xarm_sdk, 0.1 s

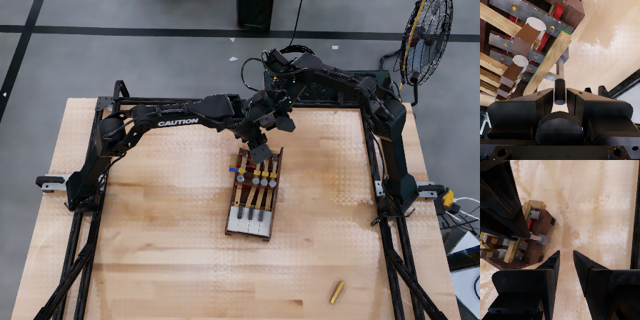R 241 -83 88, -30 40 -87, 95 18 -25, 20. L 171 -58 119, 17 -47 -86, 93 36 -1, 13. Camera -321 20 1040, 42 -1 -91, 1 -100 2
right.set_servo_cartesian([241.0, -82.9, 88.2, -164.0, -25.8, 93.4])
right.set_gripper_position(210)
left.set_servo_cartesian([171.3, -58.2, 119.3, -179.1, 30.1, 111.4])
left.set_gripper_position(135)

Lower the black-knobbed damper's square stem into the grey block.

right.set_gripper_position(211)
left.set_servo_cartesian([171.3, -58.3, 113.8, -179.3, 30.0, 111.4])
left.set_gripper_position(0)
